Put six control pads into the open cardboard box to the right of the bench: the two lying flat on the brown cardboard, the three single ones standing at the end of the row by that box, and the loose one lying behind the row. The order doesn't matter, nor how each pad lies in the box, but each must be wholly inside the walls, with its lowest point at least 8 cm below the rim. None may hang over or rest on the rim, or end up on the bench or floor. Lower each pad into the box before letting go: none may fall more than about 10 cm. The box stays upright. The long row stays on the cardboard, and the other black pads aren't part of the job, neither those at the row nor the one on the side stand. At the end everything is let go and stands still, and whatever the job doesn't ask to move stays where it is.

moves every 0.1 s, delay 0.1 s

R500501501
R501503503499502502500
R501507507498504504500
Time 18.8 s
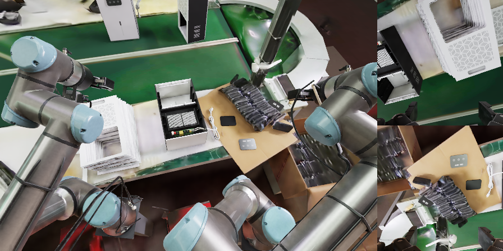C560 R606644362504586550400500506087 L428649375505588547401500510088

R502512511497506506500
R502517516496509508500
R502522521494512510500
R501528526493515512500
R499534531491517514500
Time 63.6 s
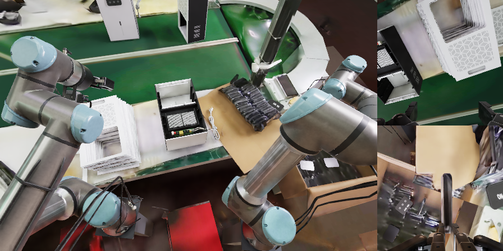C560 R666721403500600500447500585012 L428649375505588547401500510088

R505499497
R503501498
R502502499
hold
hold
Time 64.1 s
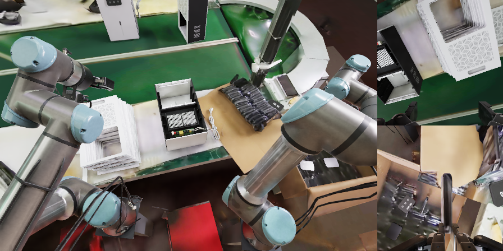C560 R669720402500600500447500585012 L428649375505588547401500510088

hold
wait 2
R505505502
R520521505
R543545508
R569574509500499500490
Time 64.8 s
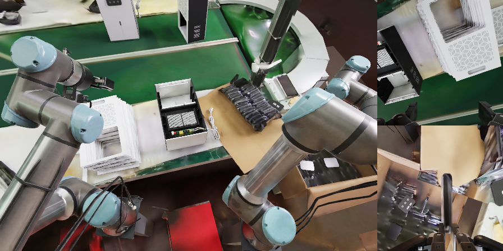C560 R670722402500600500447500585012 L428649375505588547401500510088

R591604507500498500490
R577589504
R586610498500497500490
R563583496
R572605488
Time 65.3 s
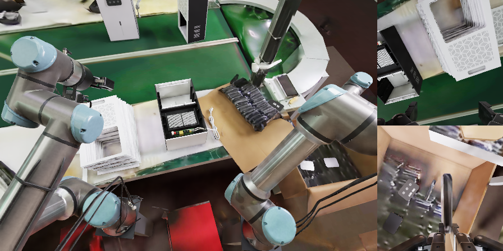C560 R693748404500600500445500584012 L428649375505588547401500510088

R578624479500497500490
R563603481
R564616473
R557617468
R543592473
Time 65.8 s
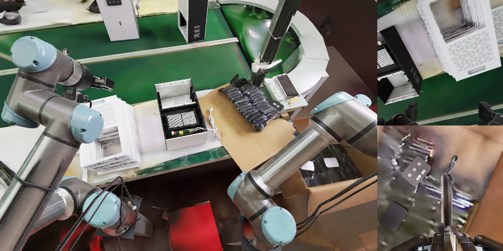C560 R712777400500600500443500582012 L428649375505588547401500510088

R536586472500499500490
R526567477
R517546484
R511529490
R506516494
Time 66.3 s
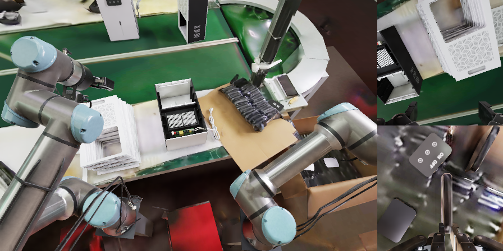C560 R724804392500600500443500582012 L428649375505588547401500510088

R503507497
R501503499
R501501499
hold
hold
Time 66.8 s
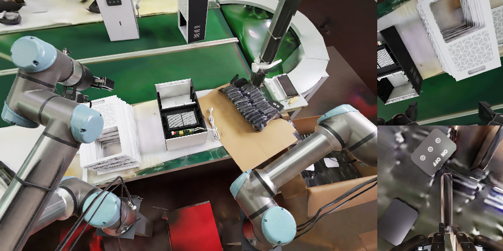C560 R725807391500600500442500582012 L428649375505588547401500510088

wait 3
R500498500500499500516
R500497500500499500516
R500497500500499500516
R500497501500500500516
R500497501500500500512
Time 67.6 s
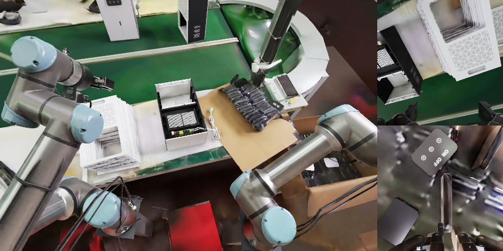C560 R725807390499600500442500581022 L428649375505588547401500510088

R500497501
R500498501
hold
hold
hold
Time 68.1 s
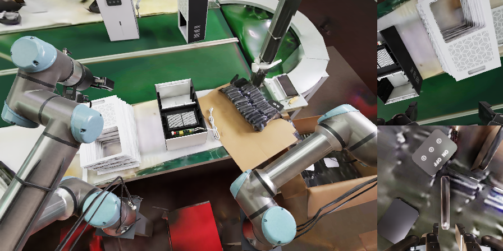C560 R725806390499600500442500581028 L428649375505588547401500510088

R495493504
R480474515
R458445530
R428413545500501500500
R435423539
R410401544
R429425531
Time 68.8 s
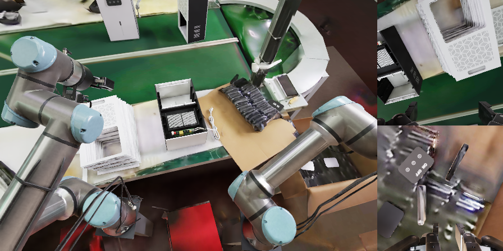C560 R712789400500600500442500582028 L428649375505588547401500510088

R401404532500501500500
R422427522
R392407521500502500500
R415429513
R388412508
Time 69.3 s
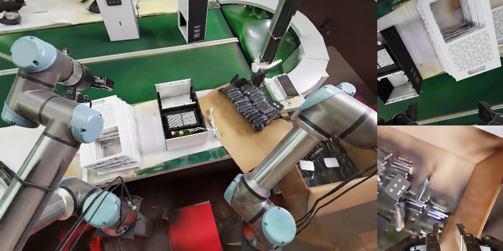C560 R687763409500600500443500582028 L428649375505588547401500510088

R413433503
R390421495
R415441493
R398434485499501500500
R393433477
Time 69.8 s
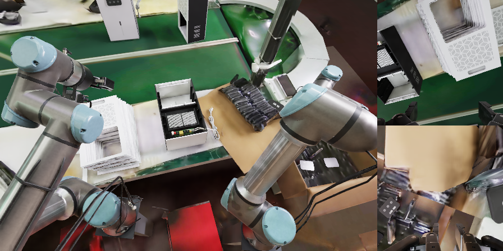C560 R657740411500600500444500583028 L428649375505588547401500510088

R414448479
R419453476
R438466479500501500500
R457478484
R473487490
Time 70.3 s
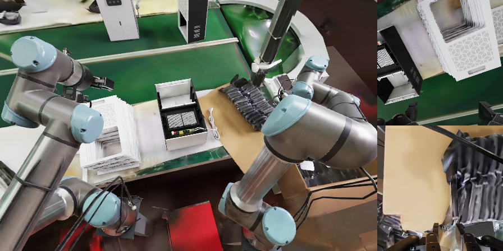C560 R632724405500600500445500584028 L428649375505588547401500510088

R485494494
R493498497
R496500498
R498501499
hold
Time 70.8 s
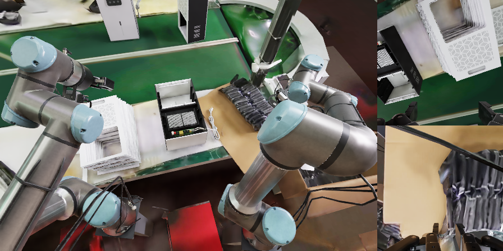C560 R627721403501600500445500584028 L428649375505588547401500510088

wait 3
R491517497500499501500
R474546490500497500500
R465560486500495500500
R468553487500496500500
R477538490500497500500
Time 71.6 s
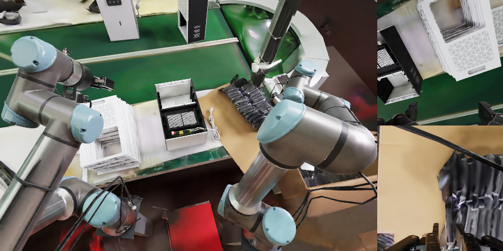C560 R622729402500600500444500583028 L428649375505588547401500510088

R487522494
R494511497
R497505499
R499502500
hold
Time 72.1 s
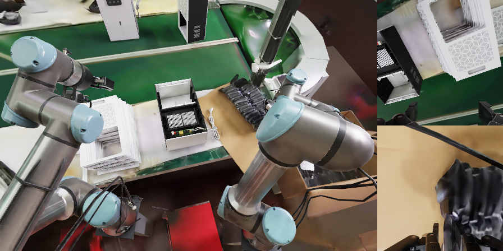C560 R617737400500600500442500582028 L428649375505588547401500510088

hold
hold
hold
R501499500500500500472
R501499500500500500472
R501499500500500500472
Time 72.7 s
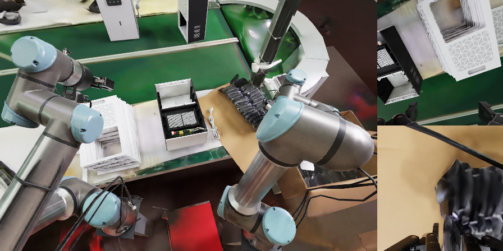C560 R617737400500600500442500582028 L428649375505588547401500510088

R501499501
R501499501500500500482
R501499501500500500484
R500499500500500500484
R511493503500500500484
R540476511
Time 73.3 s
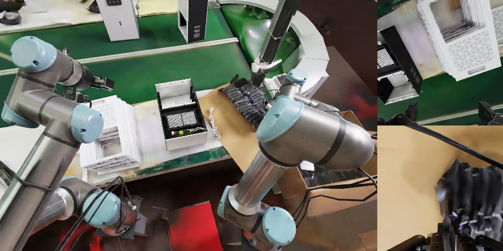C560 R617737400500600500442500581016 L428649375505588547401500510088

R578452517
R611430517
R596439513
R600435506
R582445500
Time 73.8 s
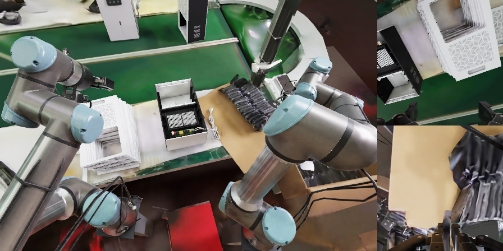C560 R639723404500600500442500582016 L428649375505588547401500510088

R559460498
R538474498
R520487498
R509494499
R504498499
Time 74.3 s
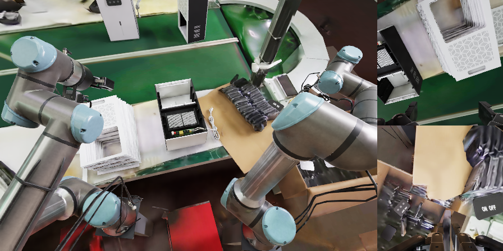C560 R656712404500600500442500582016 L428649375505588547401500510088

hold
hold
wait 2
R505505503
R523518509
R549539516500499500490
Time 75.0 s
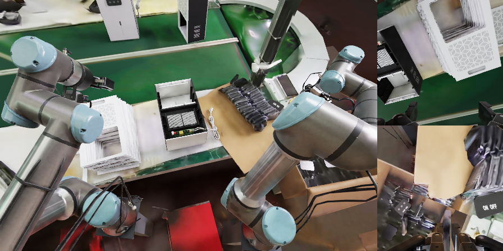C560 R657712404500600500442500581016 L428649375505588547401500510088

R580565523500498500490
R609594524500497500490
R592581519
R607603513500497500490
R579578507
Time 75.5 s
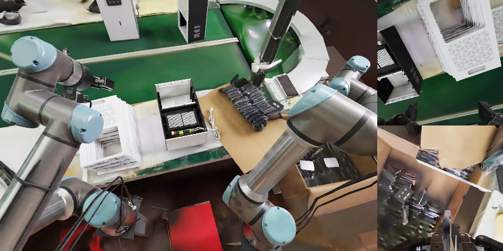C560 R680730410500600499440500580016 L428649375505588547401500510088

R594603500500497500490
R571580498
R587607490500497500490
R565583490
R577608481
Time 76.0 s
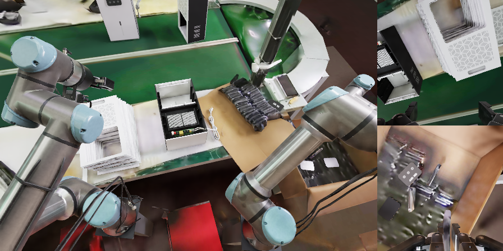C560 R705758410500600499438500579016 L428649375505588547401500510088

R558583483
R564602475500498500490
R564610468500497500490
R550590473
R544587471
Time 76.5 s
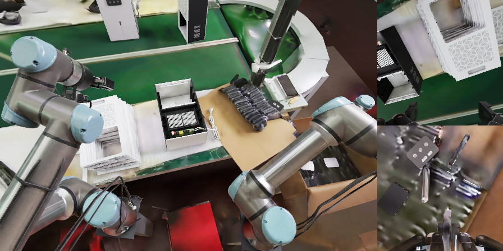C560 R723783405499600499437500578016 L428649375505588547401500510088

R532567476
R522547483
R513530489
R507516494
R503508497
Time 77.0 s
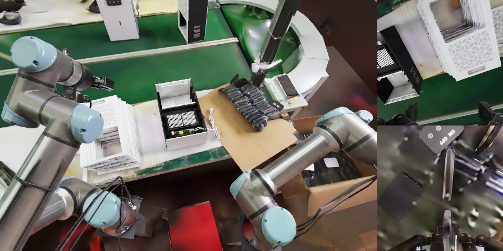C560 R734806397499600499436500576016 L428649375505588547401500510088

R502504499
hold
hold
hold
hold
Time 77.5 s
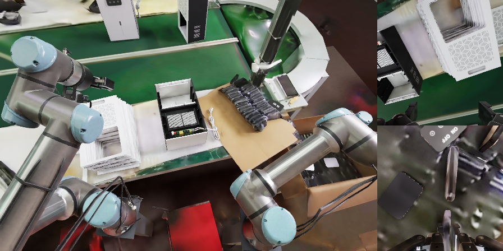C560 R735807397499600499435500576016 L428649375505588547401500510088

hold
R500499500500500500540
R500498500500500500540
R499498500500500500540
R499498500500500500540
R499498500500500500540
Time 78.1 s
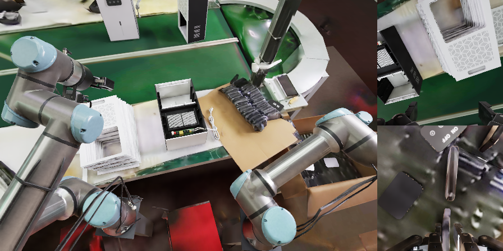C560 R735807397499600499435500576022 L428649375505588547401500510088

R500498500500500500540
R500498500500500500537
R500498500500500499532
R500499500500500500528
R500499500500500500517
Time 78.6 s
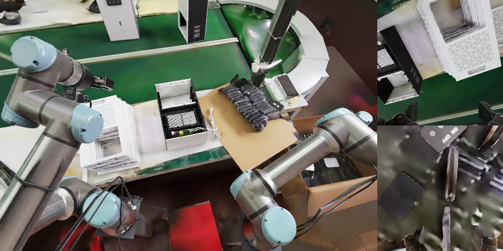C560 R735807397500600499435500576077 L428649375505588547401500510088

hold
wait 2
R496492503
R486469509
R469437516500498500500
R446403521
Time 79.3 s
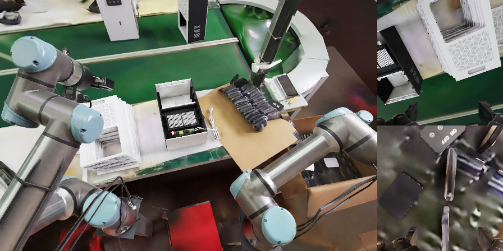C560 R734804397500600499436500576087 L428649375505588547401500510088

R451414518
R434395517500497500500
R418383512
R431406508
R418398503500497500500
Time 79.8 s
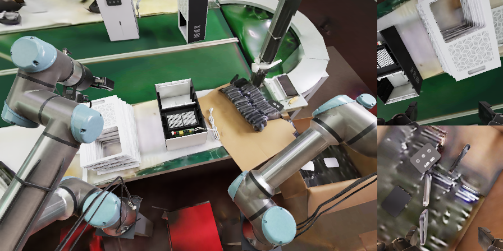C560 R718775403500600499434500575087 L428649375505588547401500510088

R413402497
R430425495
R432431492
R446449492
R462465493
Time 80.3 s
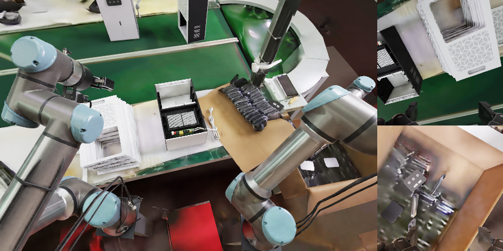C560 R695748403500600499432500573087 L428649375505588547401500510088

R475479495
R486489497
R493495498
R496498499
R498500500
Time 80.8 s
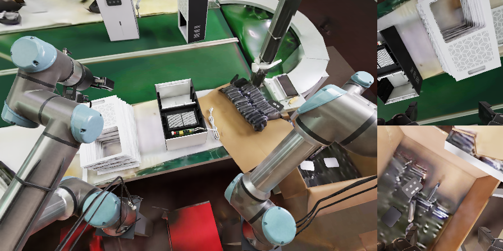C560 R688741402500600499432500573087 L428649375505588547401500510088

hold
hold
R477492519500499500500
R424472558500497500500
R368452589500496500500
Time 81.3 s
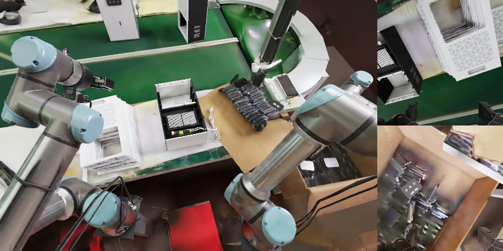C560 R687741402500600499432500573087 L428649375505588547401500510088

R379454582500497499500
R405465561
R415469547500498500500
R444479530
R462485520
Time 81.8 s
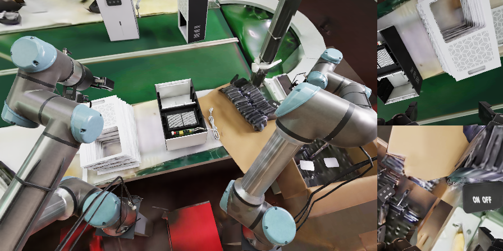C560 R655730424500600499430501571087 L428649375505588547401500510088

R478490512
R489494507
R496497504
R499498502
hold
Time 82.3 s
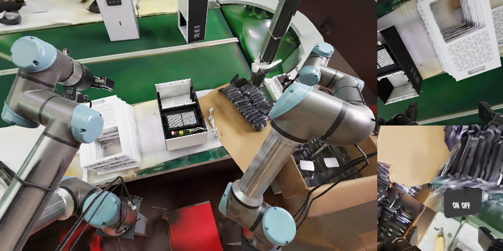C560 R647727428499600499429500571087 L428649375505588547401500510088

R502500500
R502501499
R502501499
R502501499
R502501499
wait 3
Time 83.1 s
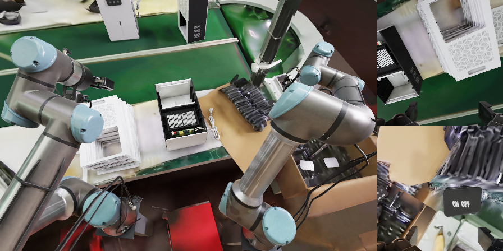C560 R647727428500600499429500571087 L428649375505588547401500510088

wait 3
R489521505
R470561512500501500500
R459581515
R463573513
R472552508
R483531504
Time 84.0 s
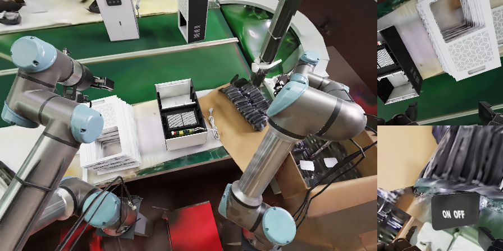C560 R640741431500600499430500571087 L428649375505588547401500510088

R491516502
R495508501
R497504501
R498502501
hold
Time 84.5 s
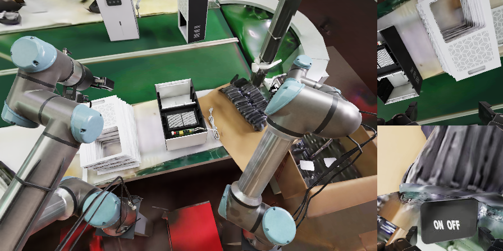C560 R637747431500600499430500571087 L428649375505588547401500510088

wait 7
R501503500
R501510500
R501513500
R500513500
R500511499
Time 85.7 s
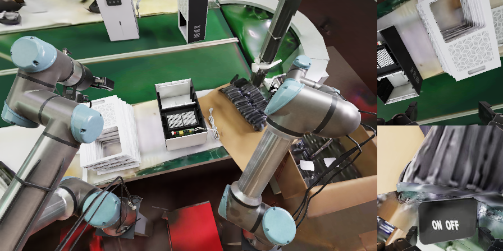C560 R637748432500600499430500571087 L428649375505588547401500510088

R499508499
R499505499
R499504498
R499503499
R500502499
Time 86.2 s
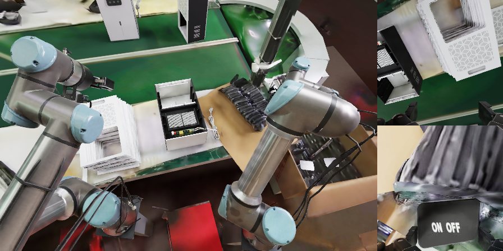C560 R637750432500600499430500571087 L428649375505588547401500510088

hold
hold
hold
hold
R500499500500501499460
R500498500500501499460
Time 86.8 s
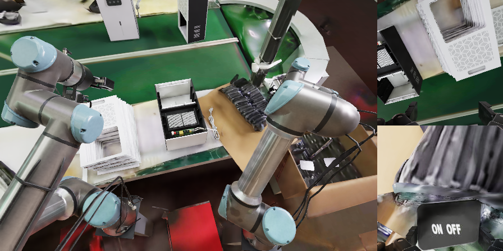C560 R637751432500600499430500571087 L428649375505588547401500510088

R500499500500501500460
hold
R499499500501500500460
R499499500501500500460
R509487493501500500460
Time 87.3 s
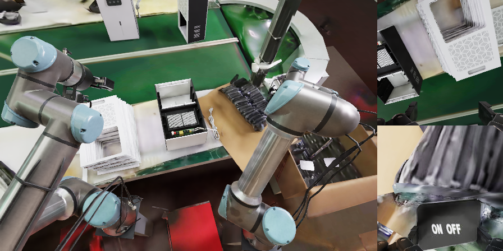C560 R637751432500600499430501572083 L428649375505588547401500510088

R532458474
R559423446
R555429449
R566410427
R549433442
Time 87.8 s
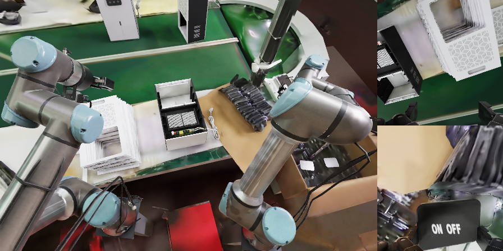C560 R647737423500600500430500572083 L428649375505588547401500510088

R549427431
R540437437
R529453452
R519469467
R510483482
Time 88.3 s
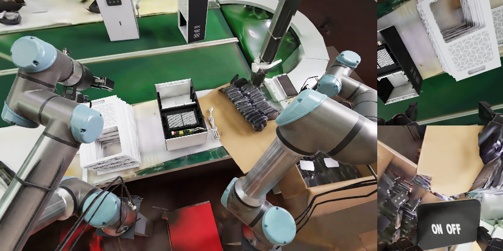C560 R660717405500600500430500572083 L428649375505588547401500510088

R505492491
R503496495
R502498497
R501499499
hold
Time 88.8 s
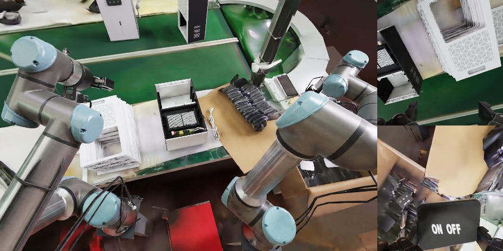C560 R662714401500600500430500572083 L428649375505588547401500510088

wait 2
R503506500
R512521499
R525544496
R540573489
R552601481
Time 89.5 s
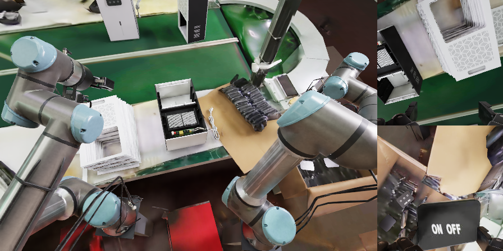C560 R665718401500600500430500572083 L428649375505588547401500510088

R560626469
R548604473
R547617462
R544627450
R533602457
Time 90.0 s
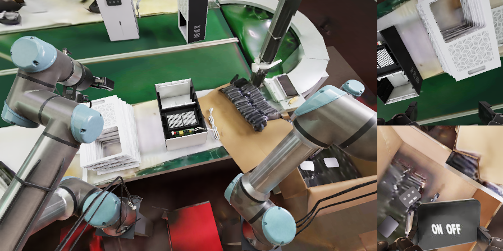C560 R679746395500600500430500572083 L428649375505588547401500510088

R530614445
R523620435
R516596446
R510602438
R503600434
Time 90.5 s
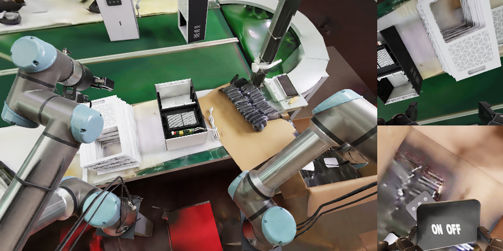C560 R690783377500600500430500572083 L428649375505588547401500510088

R497600429
R492592430
R488578438
R488557453
R490537469
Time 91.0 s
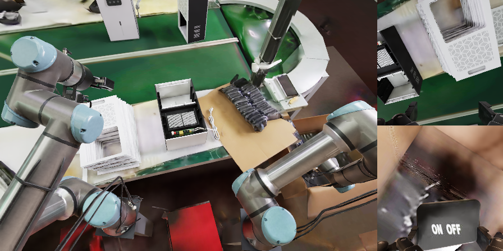C560 R690809359500600500430500572083 L428649375505588547401500510088

R493522482
R495512490
R497506495
R498503497
R498502499
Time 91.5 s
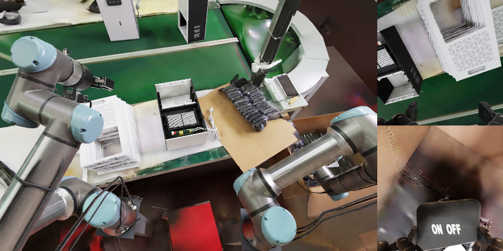C560 R688817352500600500430500572083 L428649375505588547401500510088

R499502499
hold
hold
hold
hold
